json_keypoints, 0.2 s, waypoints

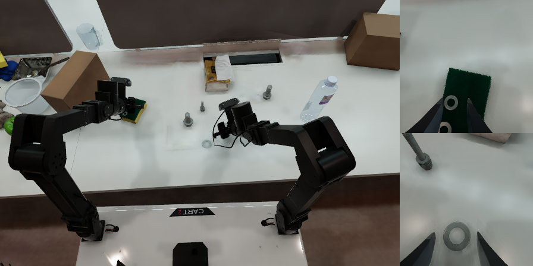R 365 -150 28, 61 25 -76, 38 -93 0, 49. L 459 236 63, 67 -10 -74, -15 -99 0, 27. Camera -130 -44 832, 50 0 -87, -3 -100 -2
{"right": {"points": [292.5, -179.8, 118.8, 352.3, -118.3, 28.1, 378.1, -181.9, 27.9]}, "left": {"points": [379.2, 248.0, 151.2, 455.7, 212.5, 62.7, 463.0, 259.2, 62.9]}}

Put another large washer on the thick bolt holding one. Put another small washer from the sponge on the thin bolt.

{"right": {"points": [292.1, -179.1, 119.2, 351.9, -118.0, 28.2, 377.7, -181.7, 28.4]}, "left": {"points": [379.5, 255.8, 143.5, 457.6, 221.3, 55.9, 464.2, 268.1, 56.1]}}
